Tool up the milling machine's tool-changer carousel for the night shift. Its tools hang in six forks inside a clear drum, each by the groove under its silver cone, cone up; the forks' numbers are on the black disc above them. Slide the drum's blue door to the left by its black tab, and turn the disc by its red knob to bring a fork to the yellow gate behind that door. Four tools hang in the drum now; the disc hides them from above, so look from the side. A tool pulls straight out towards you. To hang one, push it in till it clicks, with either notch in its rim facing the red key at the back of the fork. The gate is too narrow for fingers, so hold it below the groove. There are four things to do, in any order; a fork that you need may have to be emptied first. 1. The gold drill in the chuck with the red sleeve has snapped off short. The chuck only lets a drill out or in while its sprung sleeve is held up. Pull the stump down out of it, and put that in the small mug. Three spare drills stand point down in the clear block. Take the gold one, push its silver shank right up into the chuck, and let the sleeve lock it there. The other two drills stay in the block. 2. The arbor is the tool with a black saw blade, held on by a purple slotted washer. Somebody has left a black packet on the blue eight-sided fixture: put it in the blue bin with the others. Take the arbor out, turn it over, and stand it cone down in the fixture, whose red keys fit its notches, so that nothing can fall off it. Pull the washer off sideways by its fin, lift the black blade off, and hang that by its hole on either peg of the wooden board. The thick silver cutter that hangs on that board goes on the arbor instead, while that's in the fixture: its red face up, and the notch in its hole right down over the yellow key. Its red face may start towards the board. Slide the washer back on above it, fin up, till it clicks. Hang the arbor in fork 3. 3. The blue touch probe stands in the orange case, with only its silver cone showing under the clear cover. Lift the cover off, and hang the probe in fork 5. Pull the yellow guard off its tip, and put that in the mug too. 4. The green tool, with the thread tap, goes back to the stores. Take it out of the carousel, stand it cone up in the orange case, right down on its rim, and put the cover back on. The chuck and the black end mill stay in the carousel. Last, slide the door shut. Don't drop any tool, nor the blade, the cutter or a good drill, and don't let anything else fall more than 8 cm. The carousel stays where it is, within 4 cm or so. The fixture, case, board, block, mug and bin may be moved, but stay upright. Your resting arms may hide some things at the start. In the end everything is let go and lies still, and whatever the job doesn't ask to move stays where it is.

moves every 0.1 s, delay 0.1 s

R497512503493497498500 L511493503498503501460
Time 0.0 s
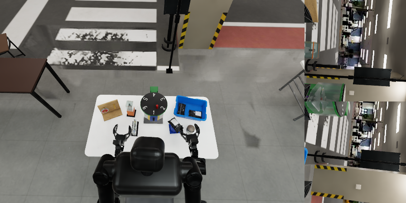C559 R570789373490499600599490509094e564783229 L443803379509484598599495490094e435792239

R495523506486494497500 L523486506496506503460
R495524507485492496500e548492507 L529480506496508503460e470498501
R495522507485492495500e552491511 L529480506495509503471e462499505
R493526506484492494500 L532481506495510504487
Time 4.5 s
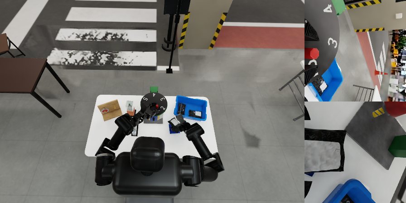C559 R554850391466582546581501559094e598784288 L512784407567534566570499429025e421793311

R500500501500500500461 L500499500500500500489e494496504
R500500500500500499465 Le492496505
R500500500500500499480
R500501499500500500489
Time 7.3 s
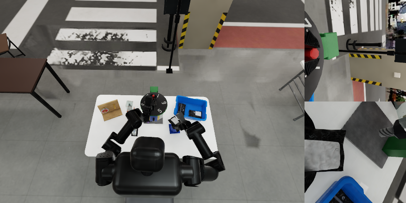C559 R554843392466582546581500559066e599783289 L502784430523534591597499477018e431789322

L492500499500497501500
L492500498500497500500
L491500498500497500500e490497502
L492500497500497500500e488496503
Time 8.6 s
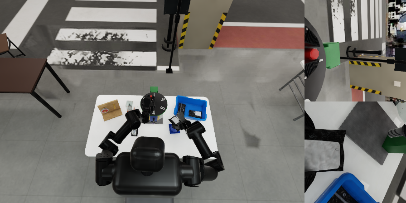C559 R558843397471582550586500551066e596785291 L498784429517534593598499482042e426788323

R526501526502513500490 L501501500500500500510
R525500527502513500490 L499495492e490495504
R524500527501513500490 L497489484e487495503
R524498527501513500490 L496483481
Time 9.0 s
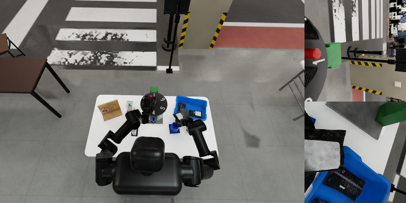C559 R568843407480580556594499535066e591787296 L497781425517534593598499482047e423787323

R524498527502513500490 L497484480
R523498528502513500490 L496492489500507500500
R522498528501512500490 L496499497500515500500
R522496528501512500490 L490501502500517501500e459484501
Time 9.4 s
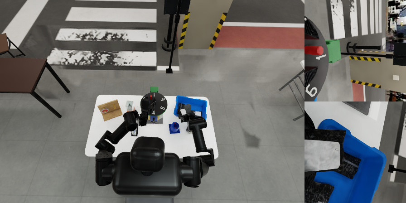C559 R576843417489579560598499520066e585788303 L497779421528534590596499471047e416785322

R523496528502513500490 L491499502501517500500
R522497528502513501490 L492499503501516500500
R521498528502513501490 L492500503501516501500
R522500528502513500490 L491500503501516501500
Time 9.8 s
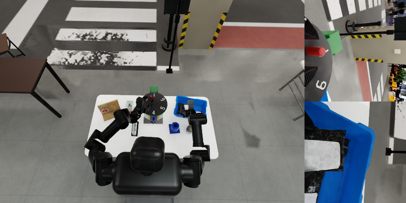C559 R585841428500578563600499501066e579786312 L495779420550534580585499447047e402778322

R521502527501514500490 L490501503500516501500
R521509524501515501490 L492503503500517501500
R520514522502515501490 L492502504500517500500
R517525510501514501490 L491503503500516500500
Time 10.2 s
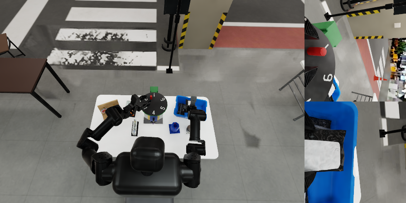C559 R594844439513576564598499480066e573783321 L493779420569533564568499427047e394771322

R512528503501512501490 L492502503500514501500
R506522499500507500490e500496504 L494502503500509501500
R503517497499504500490e504497502 L497500503501503500500
R505514497500503499490 L498501502
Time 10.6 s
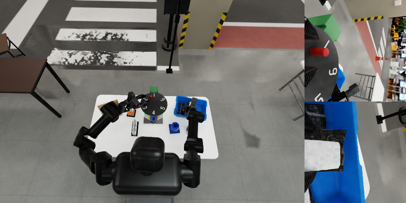C559 R597853440521575563595500468066e570781324 L491779421578533554557499418047e391767323

R502515496500503500490 L499502500
R500514496500503500490 L499503500
R501511496 L500502500
R500508497
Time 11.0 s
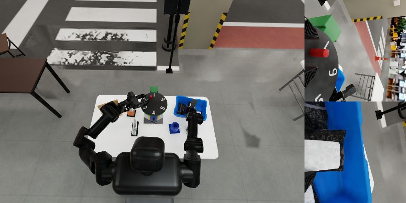C559 R598858438523575563594501465066e570781324 L491779421577533554557500418047e391767323

R501507499
R500507500e504495503
R499507500e505495504
R501507499
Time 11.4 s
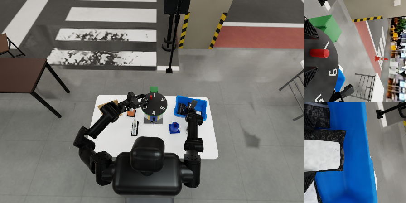C559 R598861438523575563593501465066e570781325 L491779421577533554557500418047e391767323

R499505500
R498502501
R498500501
hold
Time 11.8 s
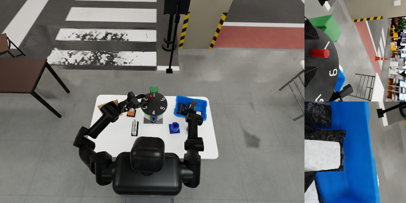C559 R599862438523575562593501464066e571780325 L491779421577533554557500418047e391767323

hold
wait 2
R499500500499501500529
R499500500500501500529
R500499501500500500524
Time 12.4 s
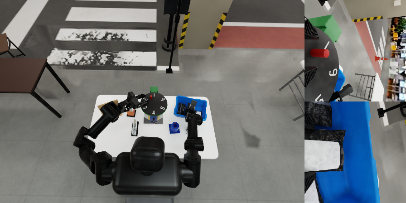C559 R598862438523575562593500464088e571780325 L491779421577533554557500418047e391767323

R501500499500500500511
R500483494
R497465490
R489463489505496500460
